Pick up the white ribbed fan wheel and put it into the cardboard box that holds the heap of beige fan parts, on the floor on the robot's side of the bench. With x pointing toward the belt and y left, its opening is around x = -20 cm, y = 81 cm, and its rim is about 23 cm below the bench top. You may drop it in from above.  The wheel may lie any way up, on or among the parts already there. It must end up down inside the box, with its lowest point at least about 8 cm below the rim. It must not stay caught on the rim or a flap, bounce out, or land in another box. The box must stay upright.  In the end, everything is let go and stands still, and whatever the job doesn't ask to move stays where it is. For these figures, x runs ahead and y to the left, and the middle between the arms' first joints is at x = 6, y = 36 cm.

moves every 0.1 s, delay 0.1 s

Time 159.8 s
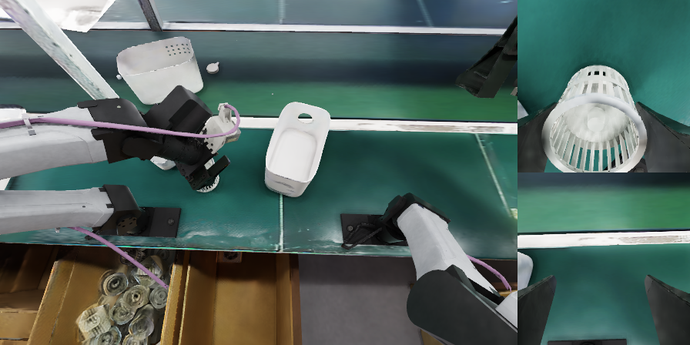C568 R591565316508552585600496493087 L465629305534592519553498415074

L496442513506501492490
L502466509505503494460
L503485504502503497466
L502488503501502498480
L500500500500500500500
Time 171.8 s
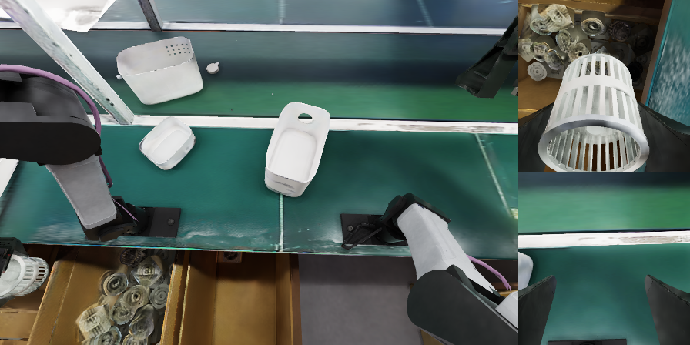C568 R591565316508552585600496493087 L370629241453588494491502600076

L513535477504488500490
L515536479504489500490
L516537480504489501490
L518538482505489501490
L519538484505489501490
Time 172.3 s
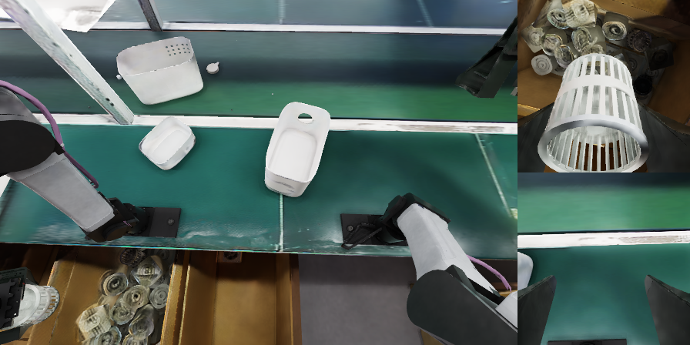C568 R591565316508552585600496493087 L373640226454587484471502596076

L520538485504489501490
L520537487504490501490
L521537490505490501490
L520536491505490502490
L517529497505493502490
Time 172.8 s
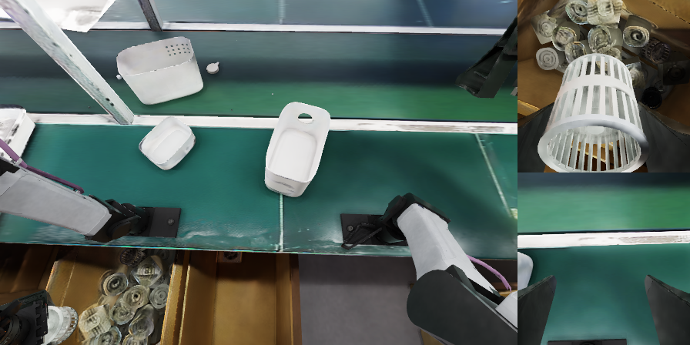C568 R591565316508552585600496493087 L378652214455586476456502590076

L514523504505495502490
L508514509504498502514
L506510512504499501513
L505509513504500501510
L505509512504500501500
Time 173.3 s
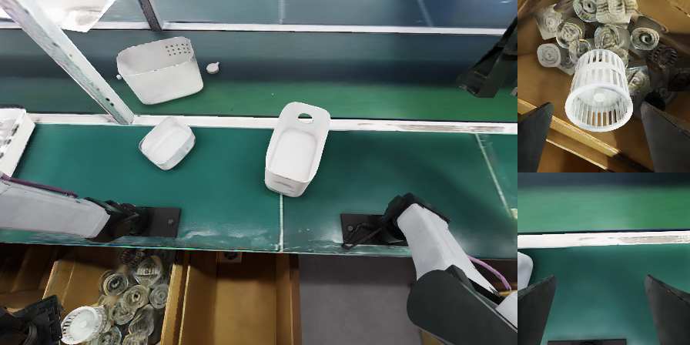C568 R591565316508552585600496493087 L381656211455586474452501588087

L505509512504500501500
L505509512504500501500
L507492512503500501500
L507474510
L507453505
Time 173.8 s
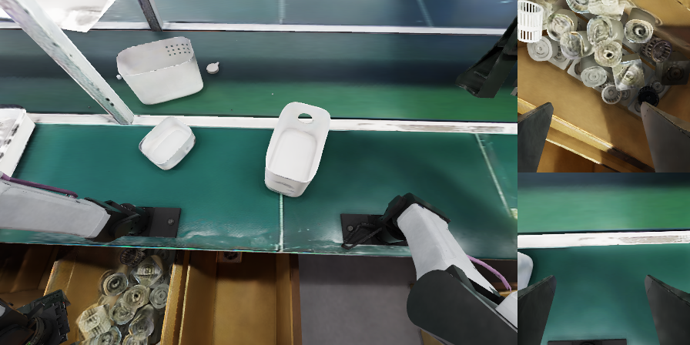C568 R591565316508552585600496493087 L384656217457588481451495587087

L505440497495501503500
L500452488493501503500
L495469482491502503500
L496485488495502502500
L498490493497501501500
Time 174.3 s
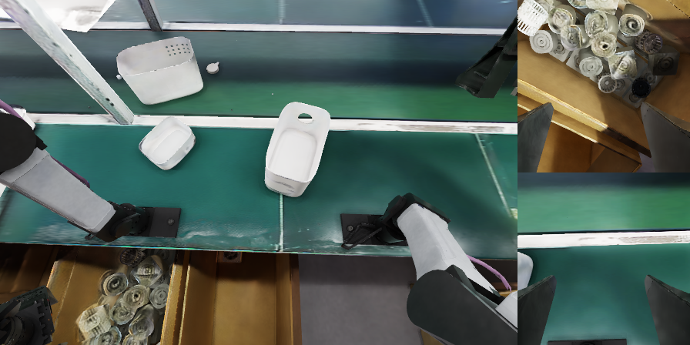C568 R591565316508552585600496493087 L386643218456587479451496587087

L497490492497501501500
L497490492496501501500
L497491492496501501500
L498493495
L498495496
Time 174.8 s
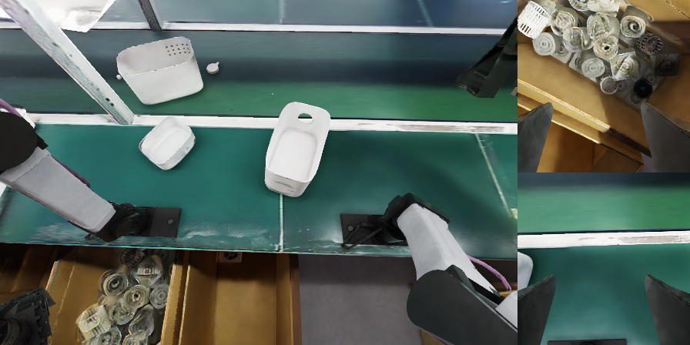C568 R591565316508552585600496493087 L385641217455586478452497588087

L499498498
hold
hold
hold
hold
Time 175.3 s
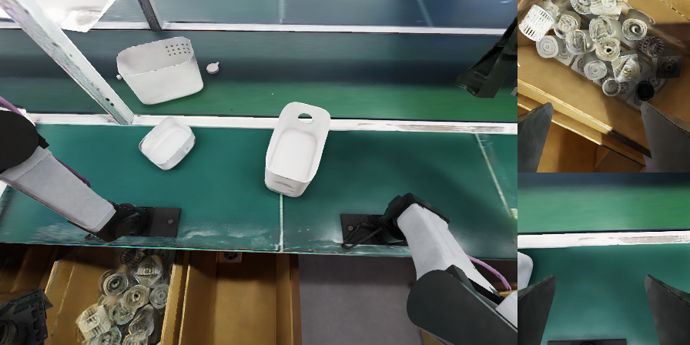C568 R591565316508552585600496493087 L385641216455586477452498588087

hold
hold
hold
hold
hold
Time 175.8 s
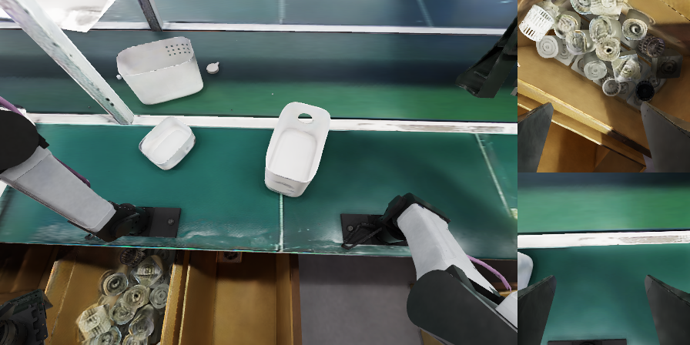C568 R591565316508552585600496493087 L385641216455586477452498588087

hold
hold
hold
hold
hold
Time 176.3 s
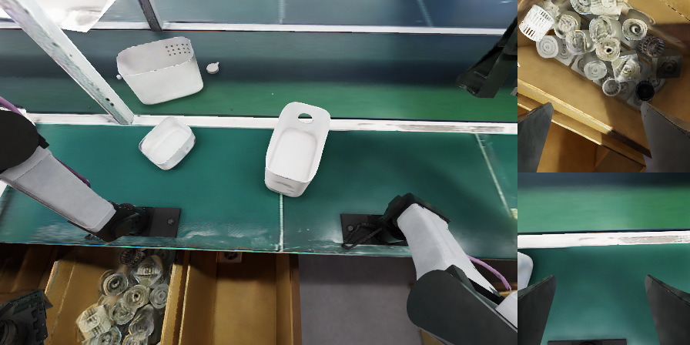C568 R591565316508552585600496493087 L385641216455586477452498588087

done
